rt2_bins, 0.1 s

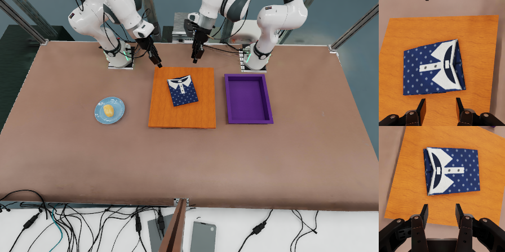R 231 -152 250, 17 36 -92, 95 19 25, 49. L 195 46 247, 31 -27 -91, -95 -19 -26, 49. Camera 838 29 932, -32 -1 -95, -2 100 0

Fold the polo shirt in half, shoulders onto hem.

0 128 128 128 128 128 128 114 128 128 128 128 128 128 115
